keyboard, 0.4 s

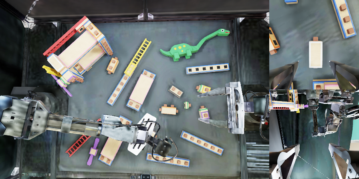R 173 562 2, -100 1 1, -1 -4 -100, 61. L 7 769 -100, 22 97 -12, -47 0 -88, 57. Camera 862, -6 99 10, 100 6 0

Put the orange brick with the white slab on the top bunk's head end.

L> d4 f23 s2 x1
